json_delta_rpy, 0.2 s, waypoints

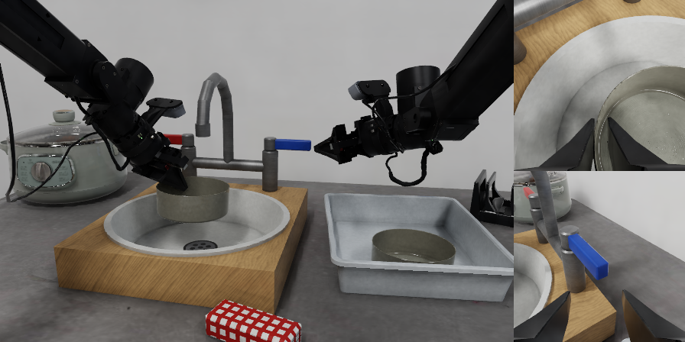R 537 -66 156, 54 79 -29, 83 -56 -1, 40. L 448 177 100, 53 -37 -76, -58 -82 0, 9. Camera -215 -75 311, 95 17 -26, 18 -98 0

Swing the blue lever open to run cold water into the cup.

{"right": {"position": {"x": 7.9, "y": 1.6, "z": -5.5}, "rotation": {"roll": 0.5, "pitch": 0.0, "yaw": -1.4}, "grip": 0.46}, "left": {"position": {"x": 22.2, "y": 3.6, "z": -8.4}, "rotation": {"roll": -0.5, "pitch": -0.6, "yaw": 0.8}, "grip": 0.00}}
